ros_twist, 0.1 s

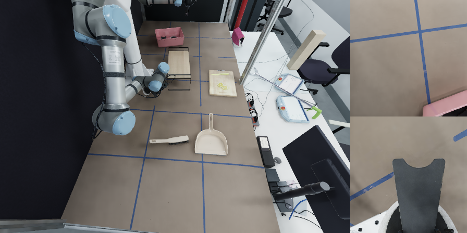R 165 -235 125, -46 28 -84, -53 -85 1, 42. L 440 833 246, -1 5 -100, -14 -99 -5, 87. Camera 438 -1128 1014, -4 56 -83, 100 7 -1

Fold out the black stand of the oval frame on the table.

right_twist: {linear: {x: 0.061, y: -0.036, z: -0.032}, angular: {x: 0.23, y: 0.37, z: -0.01}}
right_gripper: {position: 0.002}
left_twist: {linear: {x: 0.000, y: 0.000, z: 0.000}, angular: {x: 0.00, y: 0.00, z: 0.00}}
left_gripper: {position: 0.088}
